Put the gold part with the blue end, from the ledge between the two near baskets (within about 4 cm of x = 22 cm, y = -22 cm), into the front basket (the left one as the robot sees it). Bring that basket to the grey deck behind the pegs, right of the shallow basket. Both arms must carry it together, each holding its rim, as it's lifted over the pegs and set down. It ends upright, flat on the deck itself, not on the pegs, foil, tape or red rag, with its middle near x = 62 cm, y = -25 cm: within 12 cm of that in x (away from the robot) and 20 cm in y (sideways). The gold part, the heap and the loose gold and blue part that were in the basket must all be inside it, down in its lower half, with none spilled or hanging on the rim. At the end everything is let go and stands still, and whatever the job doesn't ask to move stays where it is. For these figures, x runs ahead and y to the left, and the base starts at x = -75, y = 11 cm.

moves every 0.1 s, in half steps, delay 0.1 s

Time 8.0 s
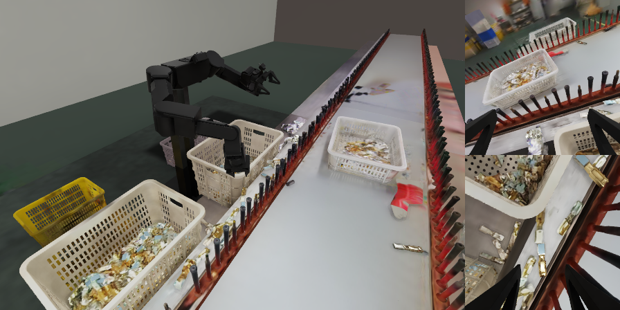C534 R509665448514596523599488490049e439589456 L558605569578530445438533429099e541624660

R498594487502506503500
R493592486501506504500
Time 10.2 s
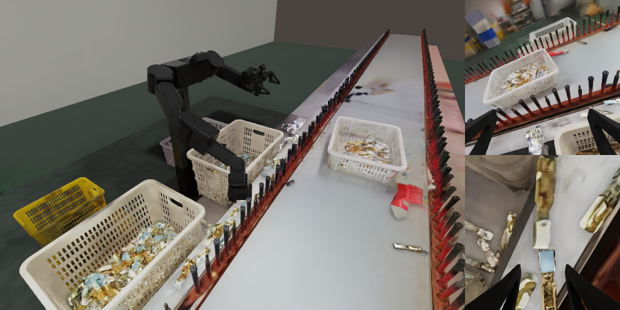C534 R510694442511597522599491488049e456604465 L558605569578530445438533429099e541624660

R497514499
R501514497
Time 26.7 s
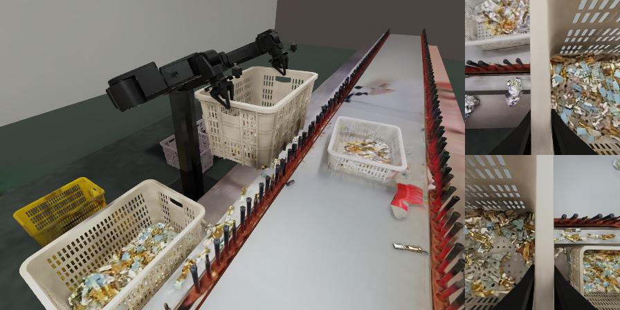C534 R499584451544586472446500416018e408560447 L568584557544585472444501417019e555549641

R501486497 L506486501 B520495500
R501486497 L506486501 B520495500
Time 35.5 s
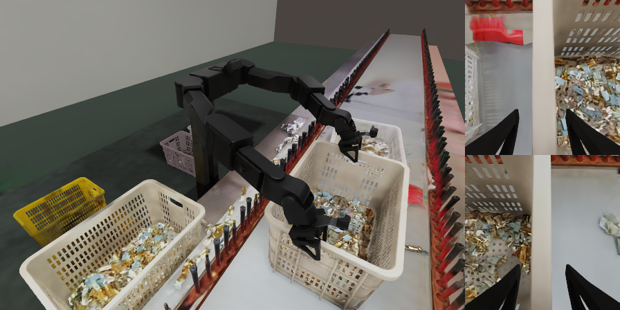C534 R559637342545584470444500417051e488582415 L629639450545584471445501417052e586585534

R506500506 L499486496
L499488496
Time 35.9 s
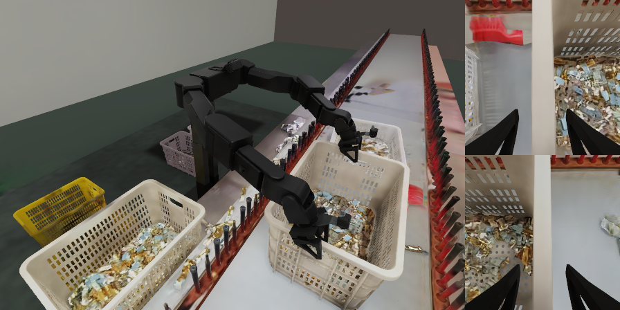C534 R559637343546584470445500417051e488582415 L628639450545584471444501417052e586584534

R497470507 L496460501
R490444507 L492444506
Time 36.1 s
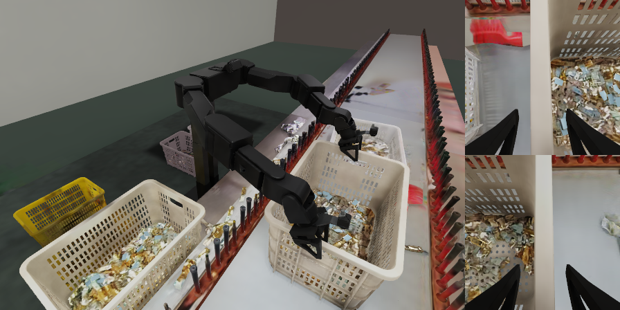C534 R559637343545584471445500417051e487582415 L628637450545584470444501417052e586583535

R480412513 L482418512
R477400523498496497500 L472408519
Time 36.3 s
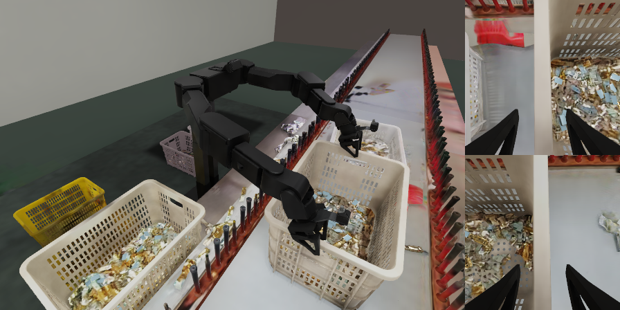C534 R557632343544585470443501418051e482579413 L627631451546584471445501416052e587580536

R476408536498492497500 L460414519
R477420537499492498500 L456426520
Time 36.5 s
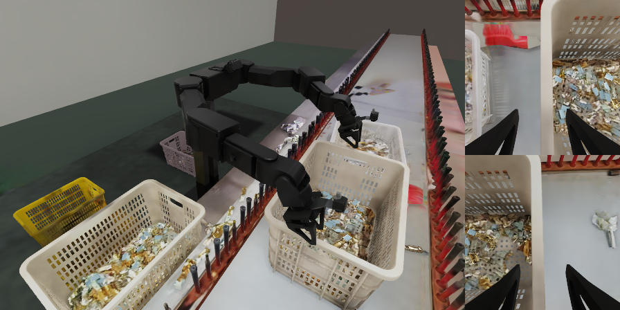C534 R553622345544584470443501418051e474575412 L625622453546584471446501416052e588574539

R488450532497492499500 L466456511
R498470518 L481478503
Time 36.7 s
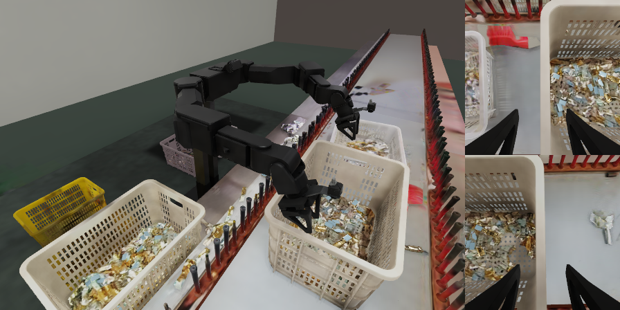C534 R550616348545584471444501417051e468572411 L621615455546583470445500417052e588570542

R503490512 L492498503
R502492503 L497502502
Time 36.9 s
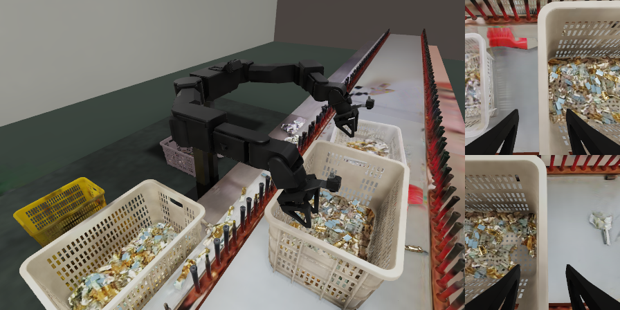C534 R550614349546584471445501416051e465571411 L620613455546583469444500417052e588568543

R500492500
R499492498
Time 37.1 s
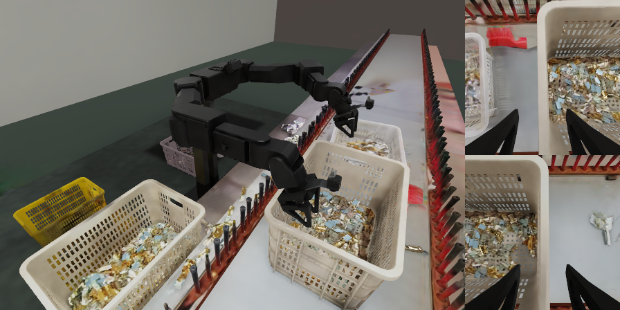C534 R550614349546584471445501416051e465571411 L620613455546583469444500417052e589568543

R499492498
R499492498
R499494498
hold
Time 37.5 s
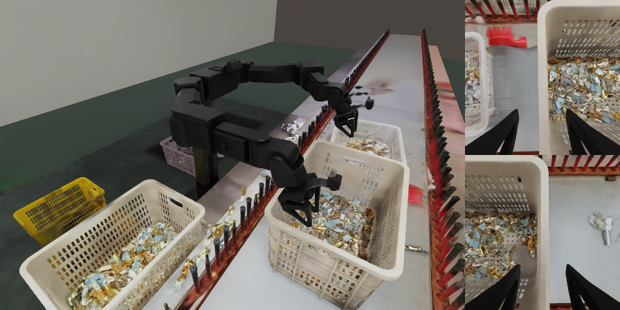C534 R550614349546584471445500416051e465571411 L620613455546583469444500417052e589568543

hold
hold
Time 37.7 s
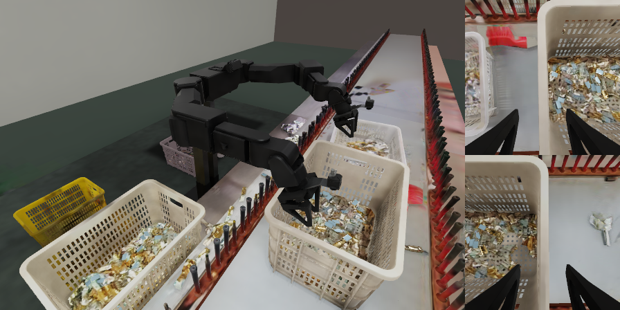C534 R550614349546584470445500416051e465571411 L620613456546584469444500417052e589568543

hold
hold
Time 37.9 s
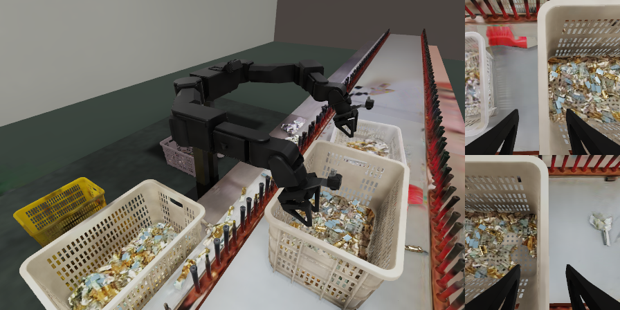C534 R550614349546584470445500416051e465571411 L620613456546584469444500417052e589568543

hold
hold
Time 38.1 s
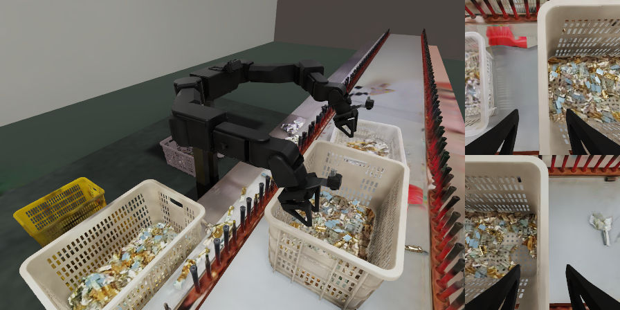C534 R550614349546584470446500416051e465571411 L620613456546584469444500417052e589568543

hold
hold
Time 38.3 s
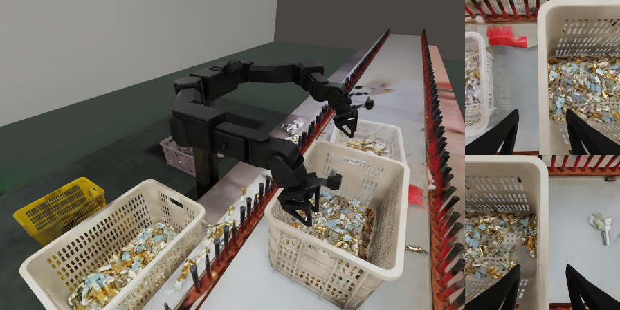C534 R550614349546584470445500416051e465571411 L620613456546584469444500417052e589568543

hold
hold
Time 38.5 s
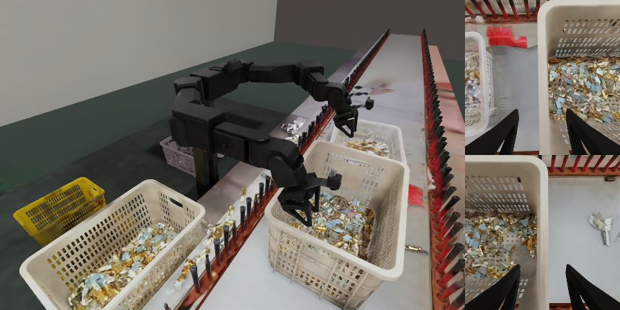C534 R550614349546584470445500416051e465571411 L620613456546584469444500417052e589568543

hold
hold
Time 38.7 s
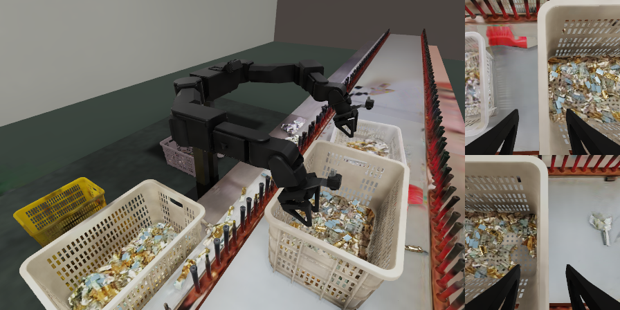C534 R550614349546584470445500416051e465571411 L620613456546584469444500417052e589568543

done
